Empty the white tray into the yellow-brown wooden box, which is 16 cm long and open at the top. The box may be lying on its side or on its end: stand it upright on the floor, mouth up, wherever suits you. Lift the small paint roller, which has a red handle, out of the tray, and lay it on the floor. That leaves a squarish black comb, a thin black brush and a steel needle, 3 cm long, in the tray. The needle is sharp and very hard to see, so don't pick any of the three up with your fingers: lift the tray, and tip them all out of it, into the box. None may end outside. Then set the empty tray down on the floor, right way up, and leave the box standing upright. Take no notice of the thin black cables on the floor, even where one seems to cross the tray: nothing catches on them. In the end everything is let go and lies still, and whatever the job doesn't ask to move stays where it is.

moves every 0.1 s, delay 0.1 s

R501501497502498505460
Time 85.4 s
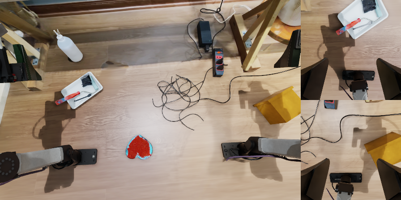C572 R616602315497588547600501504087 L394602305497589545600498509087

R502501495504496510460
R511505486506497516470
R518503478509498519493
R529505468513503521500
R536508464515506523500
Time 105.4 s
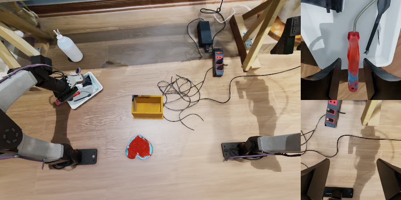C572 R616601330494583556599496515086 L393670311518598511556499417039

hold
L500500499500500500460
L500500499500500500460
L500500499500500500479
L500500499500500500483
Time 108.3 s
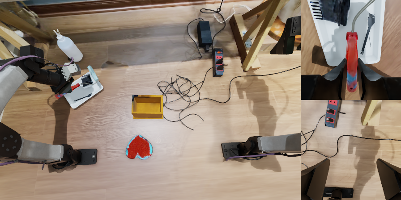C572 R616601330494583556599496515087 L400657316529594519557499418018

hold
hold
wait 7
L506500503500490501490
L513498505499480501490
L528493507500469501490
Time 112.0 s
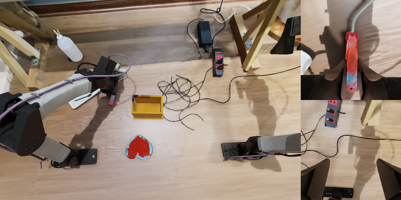C572 R616601330494583556599496515087 L449673320508594533598498482018

hold
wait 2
L500500499500500500518
L500500499500500500518
L500500499500500500517
hold
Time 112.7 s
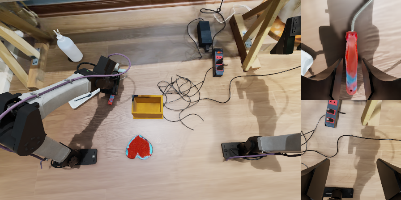C572 R616601330494582556599496515087 L449673320508594533598499481035

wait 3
L497490496498499501500
L493480492496498501500
L487466493498494499500
L483452497503490495500
L470444500511483489490
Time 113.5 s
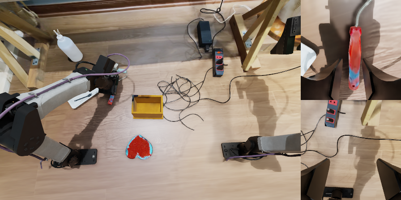C572 R616601330494582556599496515087 L445670318505595530599499485035

L459441501518477484490
L445451494519473482493
L440460493519471481500
L439470496521472480500
L438476499524472479500
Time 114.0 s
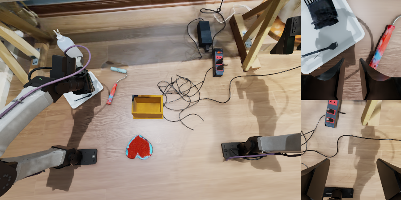C572 R616601330494582556599496515087 L418653316503585553597485520025

L439487496525474481500
L442493495526475484500
L451499496523479486500
L456502499521482488500
L466501502517486490500
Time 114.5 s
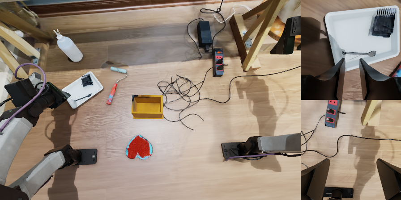C572 R616601330494582556599496515087 L390658307489574567577464552025

L472501502514489492500
L484496504511493495500
L491496503508496497500
L499495505506499497500
L502494506506501497500
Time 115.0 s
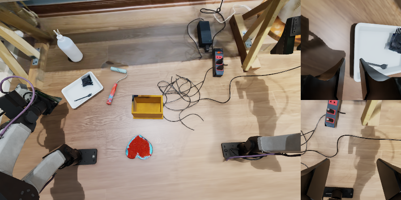C572 R616601330494582556599496515087 L380661304482570569568458560025

L504493507506502497500
L504493507505502497500
L505494507505502498500
L505494507505502498500
L504494506504501498500
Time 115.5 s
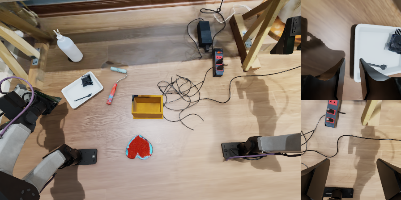C572 R616601330494582556599496515087 L380661305483569571568456559025

L503496504503501498500
L502497502
L501498501
hold
hold
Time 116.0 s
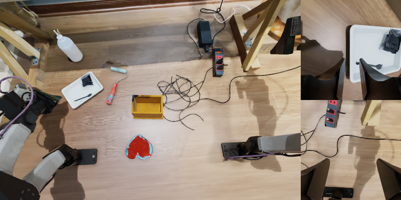C572 R616601330494582556599496515087 L381660306485567573567453557025

hold
L499504505502499502500
L499509511504498503500
L502515511503498503500
L503518511502498502500
L502517509501498503500
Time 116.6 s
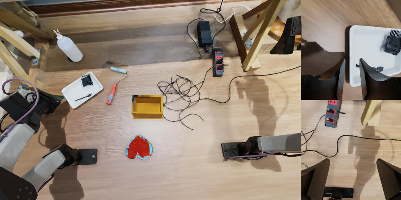C572 R616601330494582556599496515087 L383664308486565574567451556025

L501517508501498503500
L501516504499498502500
L501515501497499502500
L499509501498499502500
L498505501498499502500
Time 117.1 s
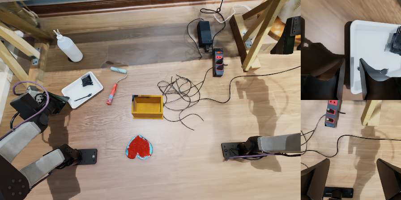C572 R616601330494582556599496515087 L385670309487566574567451556025

L498504500498499502500
L498504500498499502500
L498504500498499502500
L498504500498499502500
L499503499
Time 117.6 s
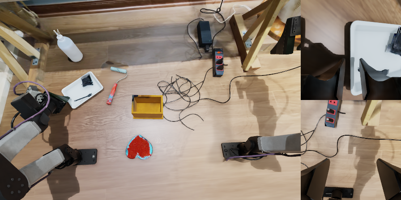C572 R616601330494582556599496515087 L385670309487566574567451556025

L499502500
hold
hold
hold
hold
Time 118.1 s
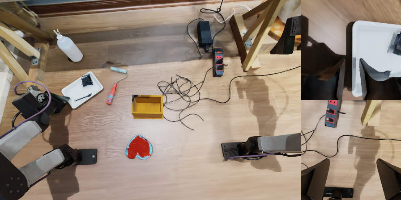C572 R616601330494582556599496515087 L384671309485567573567453557025

hold
L500500500500500500492
L500501500500500500492
L500501500500500500477
L500501500500500500482
L500501499499500500492
